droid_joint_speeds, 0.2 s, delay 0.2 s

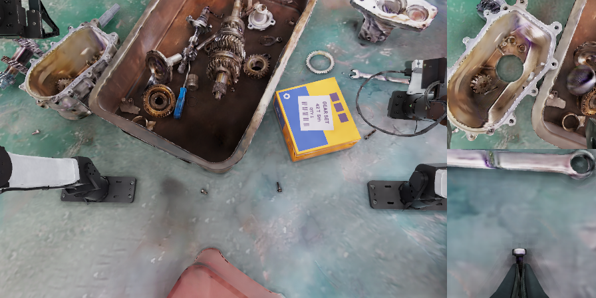R joints 3 65 20 -16 5 9, 243 -401 14, 49 -6 -87, -12 -99 0, 5. L joints 12 77 97 -85 5 11, 270 441 295, 43 -1 -90, -1 -100 0, 98. Camera -114 6 705, 31 8 -95, 3 -100 -8

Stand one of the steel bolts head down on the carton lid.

[-0.04, -0.11, 0.60, -0.99, -0.14, 0.19, 1.00, 0.00, 0.00, 0.00, 0.00, 0.00, 0.00, 0.00]
